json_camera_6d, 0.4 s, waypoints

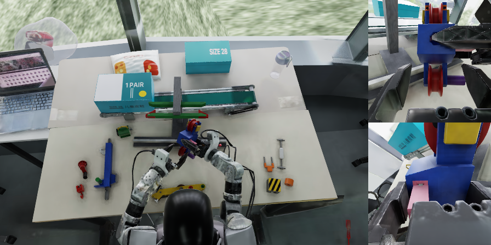R 16 74 1038, -75 -43 50, 58 -7 81, 60. L -17 109 1025, 61 -61 49, 79 42 -46, 64. Camera 1063, -2 -45 -90
{"right": {"position": [0.016, 0.074, 1.038], "rotation": [0.313, -0.903, -0.295, 0.577, -0.066, 0.814], "gripper": 0.060}, "left": {"position": [-0.017, 0.109, 1.025], "rotation": [-0.076, -0.670, -0.738, 0.785, 0.416, -0.459], "gripper": 0.064}}

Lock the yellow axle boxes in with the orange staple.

{"right": {"position": [0.006, 0.076, 1.030], "rotation": [0.313, -0.901, -0.301, 0.545, -0.089, 0.833], "gripper": 0.020}, "left": {"position": [-0.018, 0.108, 1.025], "rotation": [-0.075, -0.670, -0.739, 0.786, 0.416, -0.457], "gripper": 0.065}}
